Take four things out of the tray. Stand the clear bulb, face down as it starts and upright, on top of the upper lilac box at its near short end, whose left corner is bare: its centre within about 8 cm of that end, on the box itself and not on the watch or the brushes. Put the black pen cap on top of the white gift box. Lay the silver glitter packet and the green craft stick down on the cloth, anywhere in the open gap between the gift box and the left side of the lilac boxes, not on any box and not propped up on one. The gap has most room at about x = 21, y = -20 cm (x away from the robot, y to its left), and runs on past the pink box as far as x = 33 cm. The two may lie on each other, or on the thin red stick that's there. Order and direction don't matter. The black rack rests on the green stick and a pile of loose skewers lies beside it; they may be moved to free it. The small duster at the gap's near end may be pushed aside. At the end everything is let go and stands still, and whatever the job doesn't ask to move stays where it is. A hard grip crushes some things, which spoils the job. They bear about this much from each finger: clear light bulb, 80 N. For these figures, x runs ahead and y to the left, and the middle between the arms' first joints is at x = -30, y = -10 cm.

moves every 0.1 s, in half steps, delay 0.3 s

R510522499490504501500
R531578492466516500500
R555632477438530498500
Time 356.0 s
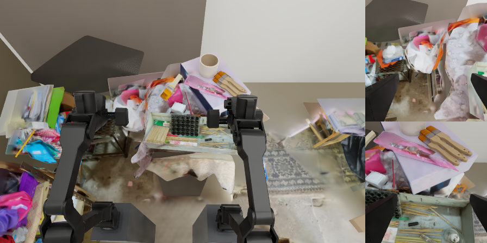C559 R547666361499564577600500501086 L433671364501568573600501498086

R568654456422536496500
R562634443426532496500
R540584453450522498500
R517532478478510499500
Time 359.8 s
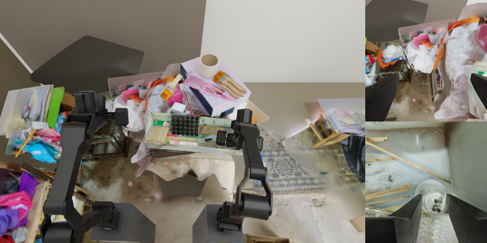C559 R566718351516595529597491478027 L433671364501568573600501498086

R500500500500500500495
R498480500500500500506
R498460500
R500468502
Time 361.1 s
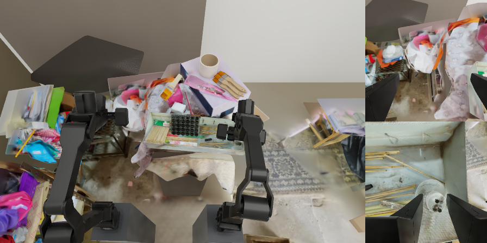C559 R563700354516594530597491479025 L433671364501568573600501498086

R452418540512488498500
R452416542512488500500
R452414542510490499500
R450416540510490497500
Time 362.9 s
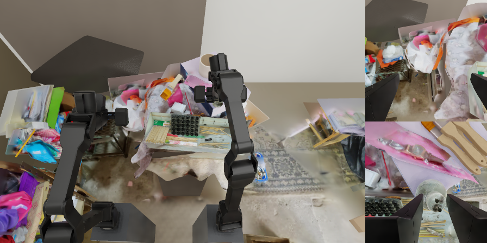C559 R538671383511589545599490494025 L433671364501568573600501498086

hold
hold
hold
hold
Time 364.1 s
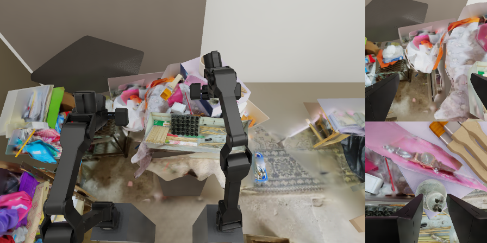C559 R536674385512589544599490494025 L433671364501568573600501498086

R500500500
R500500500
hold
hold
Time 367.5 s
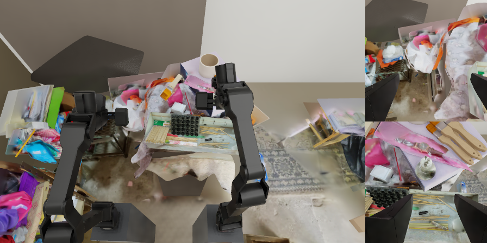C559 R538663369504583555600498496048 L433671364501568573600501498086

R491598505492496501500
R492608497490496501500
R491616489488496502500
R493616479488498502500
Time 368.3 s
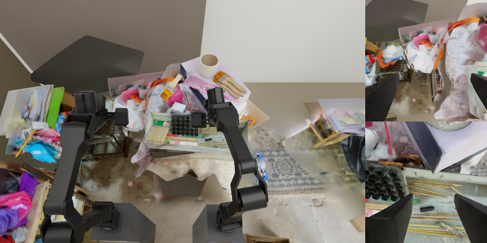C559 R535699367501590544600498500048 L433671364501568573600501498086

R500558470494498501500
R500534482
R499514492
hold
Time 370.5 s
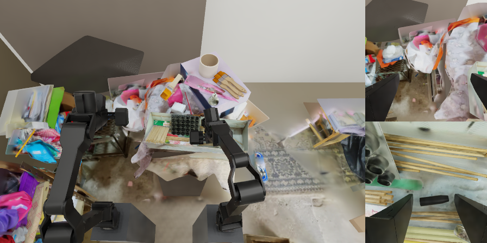C559 R535725361499594534600500502048 L433671364501568573600501498086

R500500500500500500492
R500502500498500500492
R500500500500500500495
R500498500500500500492
R500500500500500500492
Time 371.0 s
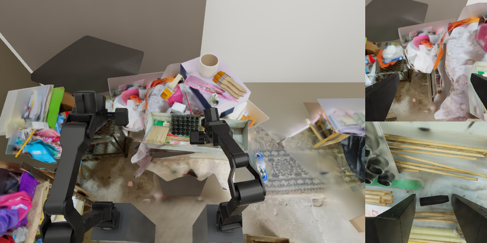C559 R535725361499594534600500502033 L433671364501568573600501498086

R500500500500500500492
R500500500500500500492
R500500500500500500495
R500500500500500500495
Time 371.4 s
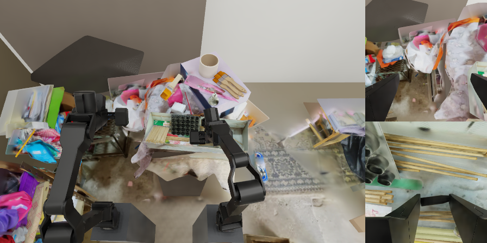C559 R535725361499594534600500502031 L433671364501568573600501498086

R500480500500500500506
R498460500
R498468502
R500490500
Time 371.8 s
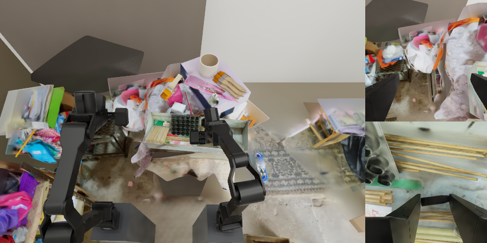C559 R535724361499594534600500502030 L433671364501568573600501498086

hold
hold
hold
R487464494
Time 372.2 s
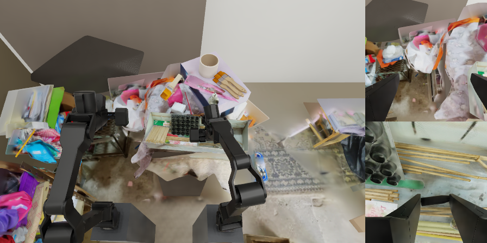C559 R534720361499594534600500502030 L433671364501568573600501498086

R474428486
R447420505510506499500
R431436521516510498500
R423444534520510501500
R427448537518510500500
R434446546512508500500
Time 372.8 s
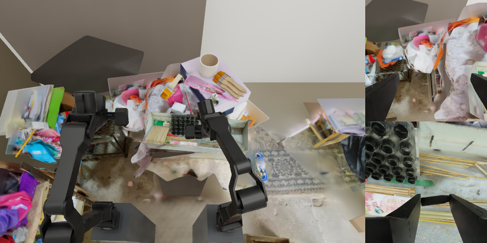C559 R527708361501593537600499500030 L433671364501568573600501498086

R440444555506506499500
R450442562504506501500
R451442564504506501500
R471466539
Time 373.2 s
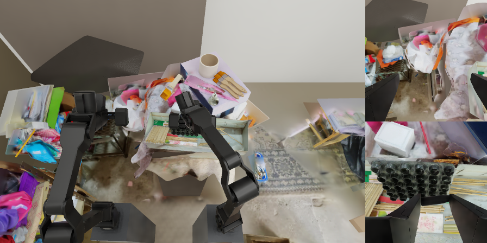C559 R511696371504588547600499494030 L433671364501568573600501498086

R490488513
hold
hold
hold
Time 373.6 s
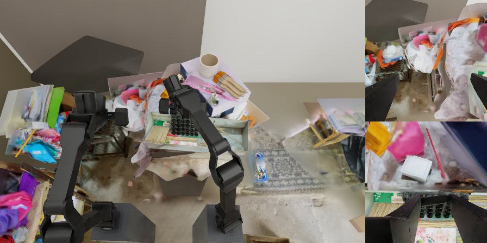C559 R505689379505587548600499491030 L433671364501568573600501498086

hold
R496508512
R485528538498502500500
R475554569
R469572583498504500500
R474574575
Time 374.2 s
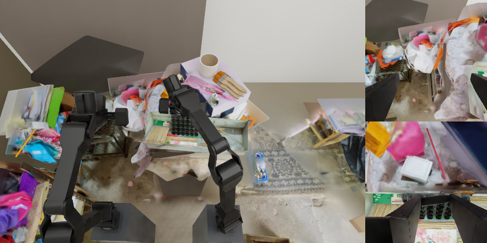C559 R504692382505588548600499491030 L433671364501568573600501498086

R483552550498504500500
R493524521
R499504504
hold
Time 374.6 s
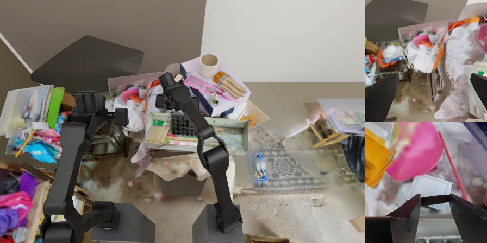C559 R499706396507588546599498489030 L433671364501568573600501498086

hold
hold
hold
hold
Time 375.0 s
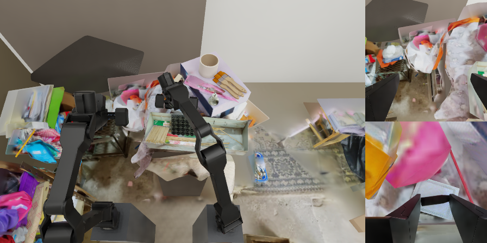C559 R499706396507588546599498488030 L433671364501568573600501498086

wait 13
R498500500500500500514
R500498500500500500514
R500500500500500500509
hold
hold
hold
hold
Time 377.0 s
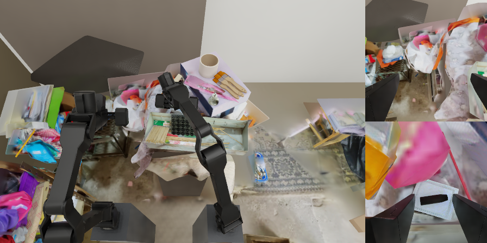C559 R499706397507588546599498488044 L433671364501568573600501498086

R509464481502502500500
R521428464
R535416444502506500495
R545426431502510500495
R552436426502512498492
R550436426502510498500
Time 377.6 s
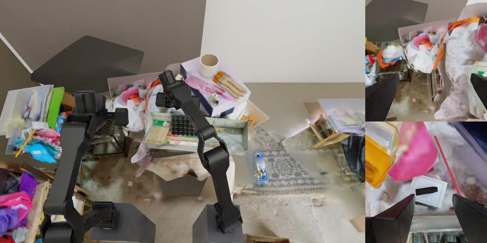C559 R502695390508588547599499486042 L433671364501568573600501498086

R550436428504510499492
R550434428504510501495
R530462455502506500500
R512486485
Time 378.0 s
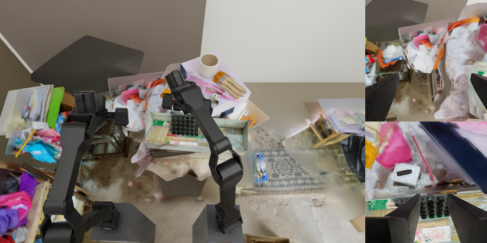C559 R511683378512587548598498480031 L433671364501568573600501498086

R502502500
hold
hold
hold
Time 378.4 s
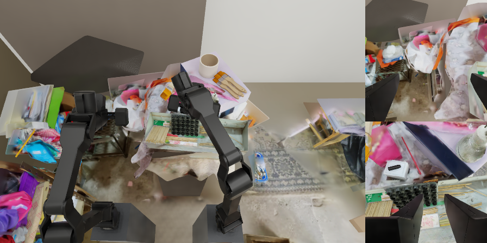C559 R516676370513586549597499476025 L433671364501568573600501498086

hold
R500504502
R504516502498498502500
R509534505498496502500
R515552506498494502500
R518564504498492502500
R522574501498492504500
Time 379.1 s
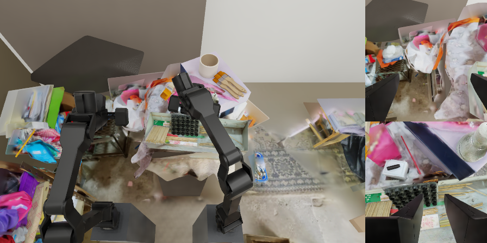C559 R517679371512587548597500477025 L433671364501568573600501498086

R527582497499490504500
R532588490499490504500
R532588484499490504500
R531586476499490504500
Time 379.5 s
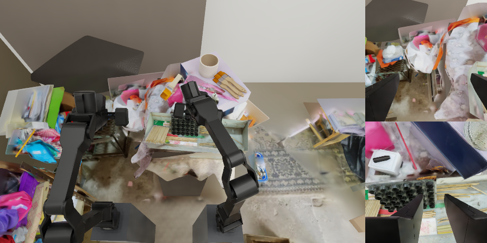C559 R522694371507588548598502482025 L433671364501568573600501498086

R528580471502490502500
R524572471502490502500
R520558472500492502500
R517542478
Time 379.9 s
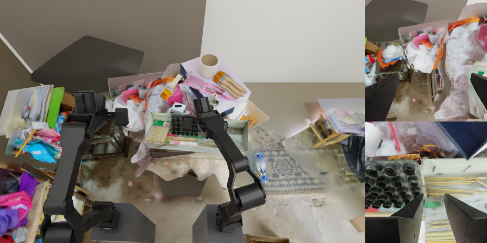C559 R528710367501588548599505489025 L433671364501568573600501498086

R510526485500496500500
R505510493
hold
hold
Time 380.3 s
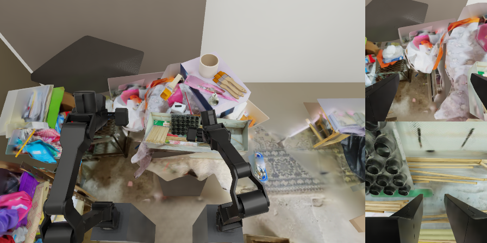C559 R532720362499587548600506492025 L433671364501568573600501498086

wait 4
R496502501502500502495
R493504505502500502495
R495506507500500500495
R493506505500500500494
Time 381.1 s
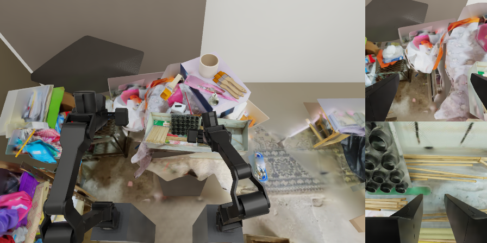C559 R532720362498587549600506493024 L433671364501568573600501498086

R496504503500500500492
R496504503502500500495
R496506503500500500495
R495504505500500500495
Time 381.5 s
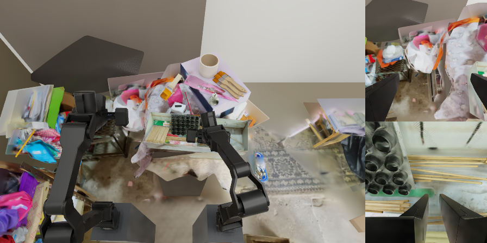C559 R530721363497587549600507494005 L433671364501568573600501498086

R495504507
R495504505
R498504504
R495502505502500502500
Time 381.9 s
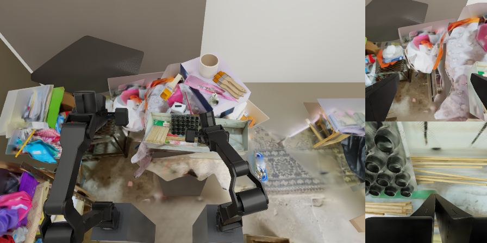C559 R529721363497587549600507494000 L433671364501568573600501498086

R495504505
R493504505
R496504503
R498504504
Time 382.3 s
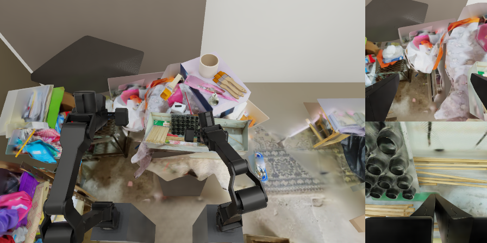C559 R529722364497586550600507494000 L433671364501568573600501498086

R495504505
R493506505502498500500
R493506505
R498506502
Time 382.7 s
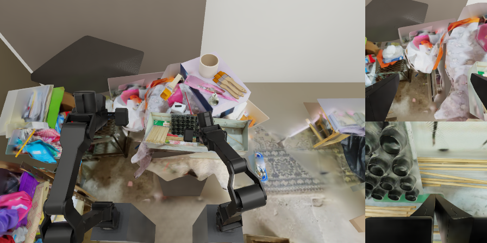C559 R528723365496587550600507494000 L433671364501568573600501498086

R500508500
R500508500
R500510500
R500508500
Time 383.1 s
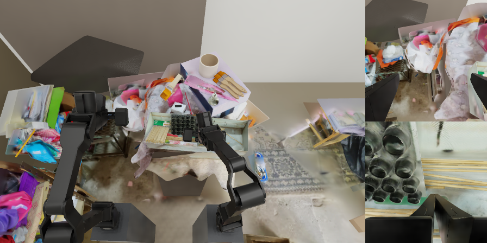C559 R527724366496586551600508495000 L433671364501568573600501498086

R500508500
R500506502
R500500500
R500500500
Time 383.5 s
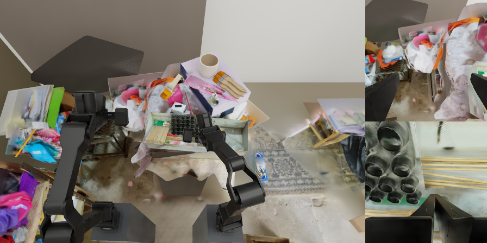C559 R527725366496586551600508495000 L433671364501568573600501498086

hold
hold
hold
R510502499
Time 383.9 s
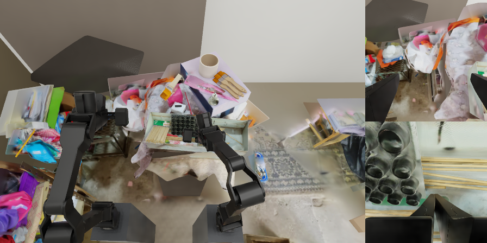C559 R527725366496586551600508495000 L433671364501568573600501498086

R522502499500502498500
R520504499
R519502496498504498515
R519502496496504498515
R518502498496504498509
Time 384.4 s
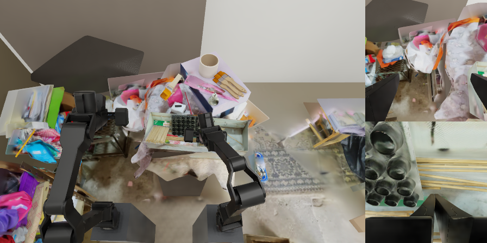C559 R529725366496586552600508495000 L433671364501568573600501498086

R516502498498504500518
R517502496498502498519
R515504494498502498511
R513504494
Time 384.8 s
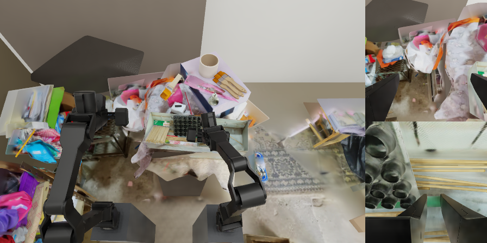C559 R532725366498586551599507492019 L433671364501568573600501498086

R513504494496502499519
R513506496496502499521
R511502495498502498512
R511504495
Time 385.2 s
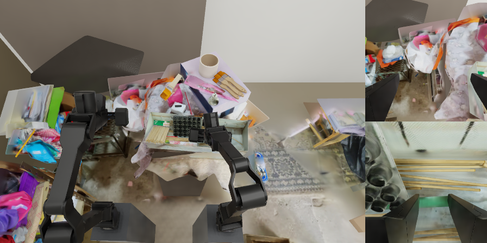C559 R534725365499586550599506491043 L433671364501568573600501498086

R511504495498502498500
R509504495
R508504497498502500520
R510504497498502500520
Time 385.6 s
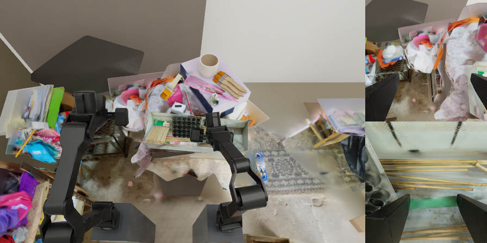C559 R536725365500587550599505490055 L433671364501568573600501498086

R511504495498502500511
R511506493
R511506493498502498500
R509506493
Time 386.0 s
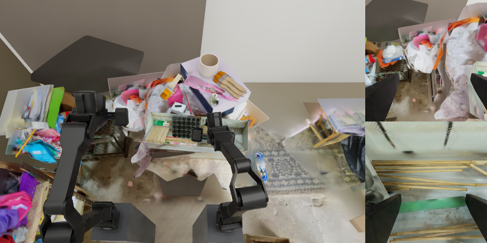C559 R538724365501587550599505489076 L433671364501568573600501498086

R504504497
R502504496
R502506496
R502506496
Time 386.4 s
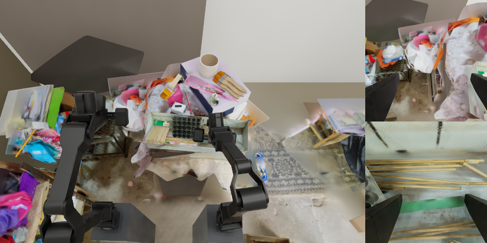C559 R539725365502587550599505488074 L433671364501568573600501498086

R500500500
hold
hold
hold
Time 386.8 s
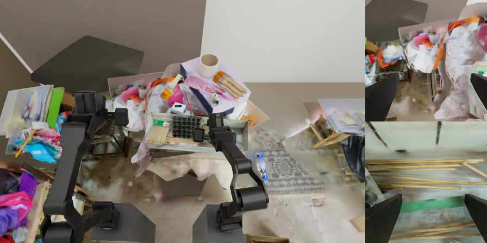C559 R539725365502587550599505488074 L433671364501568573600501498086

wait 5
R498492500
R500484500
R496486499502498502495
R492490503502496502495
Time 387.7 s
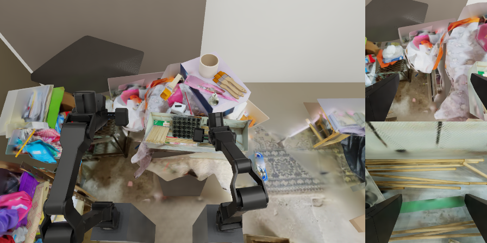C559 R539725364502587549599504488074 L433671364501568573600501498086

R490494501500494500500
R488494500500494500500
R490494503500494502500
R492494503
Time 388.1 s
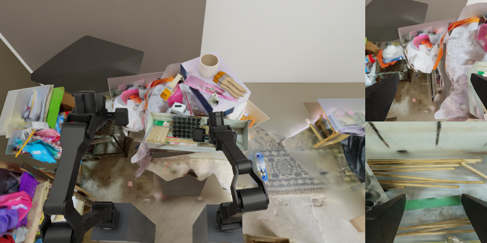C559 R539723364501588548599504489068 L433671364501568573600501498086

R492496501
R496498501
hold
hold
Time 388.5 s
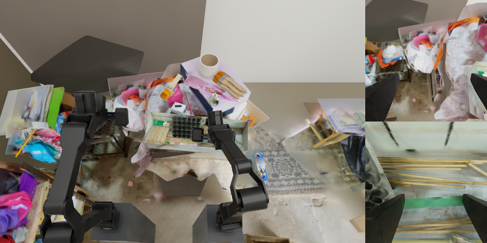C559 R537723364499588547600505492068 L433671364501568573600501498086

R498496502
R498496502
hold
R500496502
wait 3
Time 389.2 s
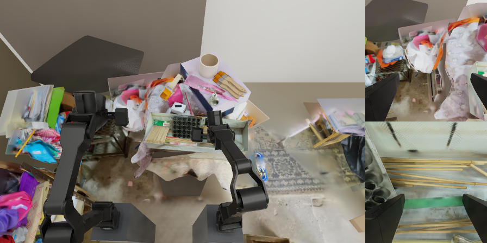C559 R537723364499588548600505492068 L433671364501568573600501498086

hold
R500502500
R500508498
R500508500
R500508500
R500506502500498500500
R500508500
R500508500
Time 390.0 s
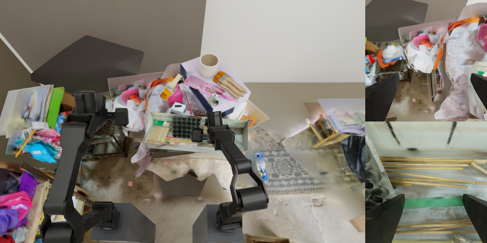C559 R537723364499588548600505492068 L433671364501568573600501498086

R500510500
R500506500
R500500500
R500500500
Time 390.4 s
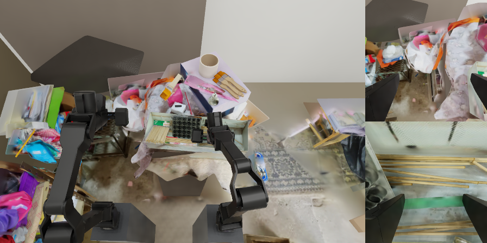C559 R537725364499588548600505493068 L433671364501568573600501498086

hold
hold
hold
hold
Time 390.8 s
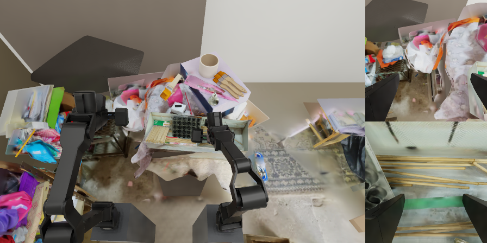C559 R537725364499588548600505493068 L433671364501568573600501498086

hold
R498504500498498498500
R498506502499502492500
R497506506500506486500
R499504504499506490500
hold
